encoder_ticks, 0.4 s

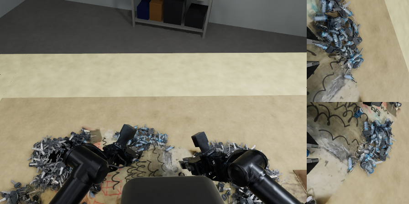R joints -19 -43 35 -109 -63 53 -8, 446 -122 61, 45 50 -74, 56 -80 -20, 17. L joints -17 25 -28 -110 31 66 -4, 492 79 81, 55 -45 -70, -62 -79 2, 30. Camera -10 26 967, 66 -2 -75, -2 -100 1
1835,1557,2450,806,1336,2652,1954,17,1849,2338,1729,792,2400,2796,2007,30

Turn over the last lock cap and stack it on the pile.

1822,1573,2347,895,1136,2686,2058,11,2004,2456,1813,701,2423,2476,1846,30
